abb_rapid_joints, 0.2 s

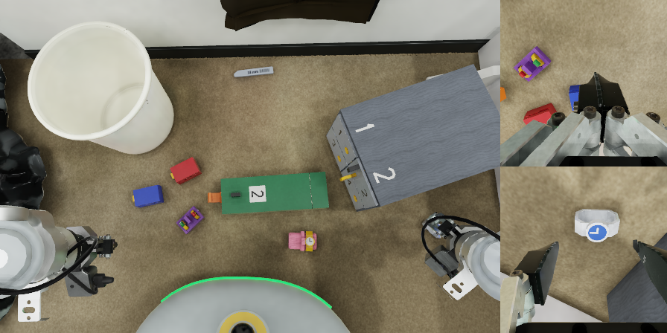R joints -49 33 -29 90 -59 -3 -52, 315 -381 76, 18 -18 -97, 71 70 0, 68. L joints 20 -19 56 -110 57 -28 48, 266 329 190, 1 0 -100, -9 100 0, 0. Camera 306 1 860, 19 8 -98, 3 -100 -7
T_ROB_R: MoveAbsJ [-48.6,33.3,-29.4,90.1,-58.9,-2.9,-52.2], vmax, fine, tool0;
T_ROB_R: g_MoveTo 68.1;
T_ROB_L: MoveAbsJ [20.3,-18.5,55.8,-109.9,56.9,-28.3,48.1], vmax, fine, tool0;
T_ROB_L: g_MoveTo 0.0;

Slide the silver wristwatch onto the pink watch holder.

T_ROB_R: MoveAbsJ [-48.2,37.1,-30.1,84.3,-60.2,-2.8,-50.4], vmax, fine, tool0;
T_ROB_R: g_MoveTo 68.3;
